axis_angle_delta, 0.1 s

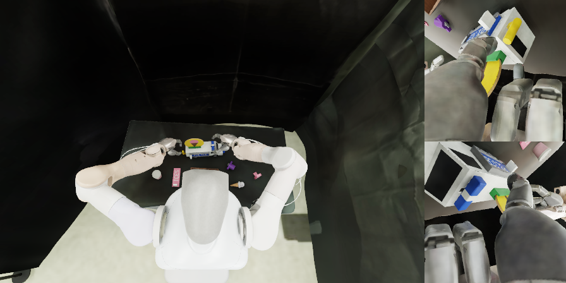R 483 -64 135, -10 57 -81, -99 -9 6, 88, tips -61 -47 200, -59 -154 199, -22 -78 98, -3 -80 91, 16 -86 80. L 457 171 132, 3 -42 -91, 100 9 -2, 41, tips -46 73 197, -45 123 198, -25 78 97, -3 80 93, 15 86 83. Camera -11 -22 1219, 44 -1 -90, 1 -100 2

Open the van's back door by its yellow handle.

right position: 1.7 -0.4 -2.7; rotation: 0.20 -0.98 0.00 4.1; gripper: 9.5; thumb: -0.1 0.1 0.0; index: -0.1 -0.3 -0.1
left position: 0.0 0.0 0.0; gripper: 4.0; thumb: 0.0 -0.1 0.0; index: 0.0 0.0 0.0
